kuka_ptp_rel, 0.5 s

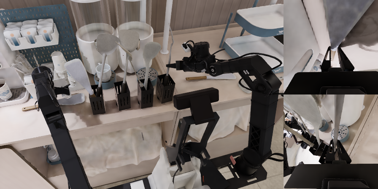R joints 17 113 -72 -15 25 19, 465 -123 170, 66 64 -39, 45 -75 -48, 11. L joints 14 152 -143 59 10 101, 517 489 18, 31 27 -91, -94 -3 -33, 20. Camera -203 197 769, 65 -18 -74, -26 -96 0

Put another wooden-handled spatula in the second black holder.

R: PTP_REL {A1 0.07, A2 -0.04, A3 -0.21, A4 0.23, A5 -0.03, A6 0.05}
R: GRIP(0.0)
L: PTP_REL {A1 0.16, A2 -0.23, A3 0.16, A4 -0.33, A5 -0.06, A6 0.12}
L: GRIP(0.0)
